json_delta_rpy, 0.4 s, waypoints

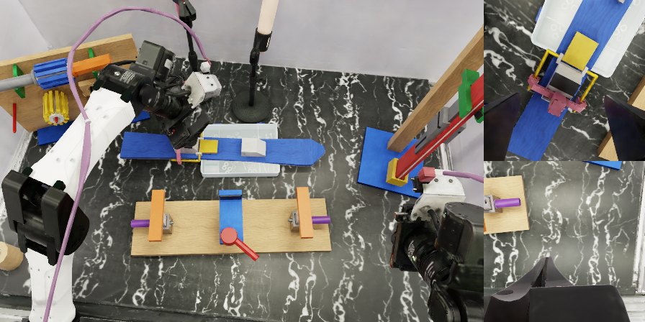R 229 -304 263, 68 2 -74, 5 -100 2, 0. L 476 119 140, 27 -48 -84, -86 -52 1, 87. Camera 57 -41 893, 41 3 -91, 10 -100 1

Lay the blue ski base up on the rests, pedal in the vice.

{"right": {"position": {"x": 10.1, "y": 5.7, "z": 26.2}, "rotation": {"roll": 0.6, "pitch": -6.0, "yaw": 2.6}}, "left": {"position": {"x": -4.1, "y": -14.0, "z": -23.4}, "rotation": {"roll": -2.4, "pitch": -1.8, "yaw": -23.9}, "grip": 0.97}}
